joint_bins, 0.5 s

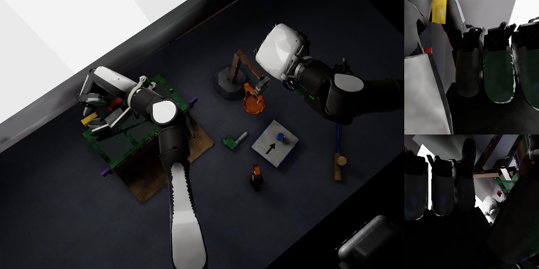R joints 6 -58 46 -55 -64 -25, 450 -204 227, 0 0 -100, -100 -1 0, 70, tips 26 121 72, 30 27 78, 19 75 5, 35 73 -7, 50 72 -24. L joints 14 -108 123 70 41 46, 653 196 138, 5 49 -87, 99 -12 -1, 10, tips 39 -96 64, 37 -59 66, 19 -76 8, 34 -74 -5, 46 -74 -24. Camera 274 178 1218, 17 -14 -97, -62 -78 0

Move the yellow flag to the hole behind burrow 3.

128 128 128 128 128 128 201 128 128 128 128 128 128 128 128 128 128 128 128 128 128 128 109 134 95 127 126 150 0 128 128 128 128 128 128 128 128 128 128 128 128 128 128 128
